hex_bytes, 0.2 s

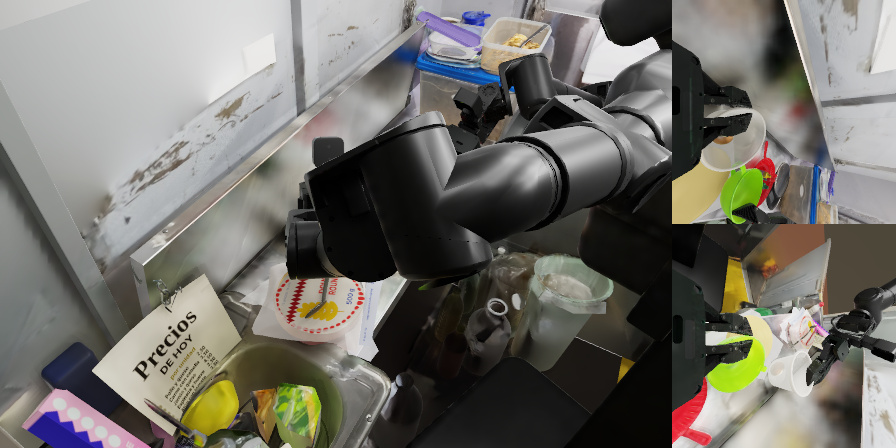R 187 641 767, -60 57 -56, -70 -3 72, 8. L -39 589 742, -15 40 90, 99 6 14, 7. Camera 740, 0 68 73, 100 0 0

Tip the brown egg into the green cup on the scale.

8396E37DA8C77E384AFFF8A689F84D702859982FFF
